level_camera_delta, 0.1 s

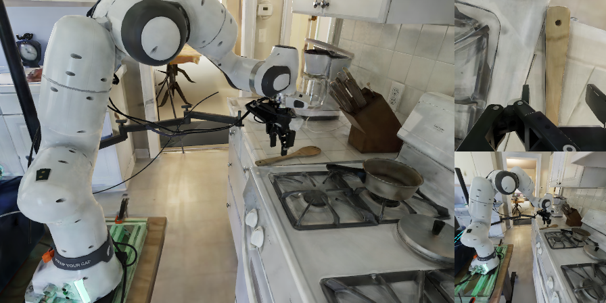R 186 461 872, 5 100 4, -41 -1 91, 60. Camera 509, 1 48 88, 100 -1 0

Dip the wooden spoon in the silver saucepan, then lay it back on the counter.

R501513500498500502496
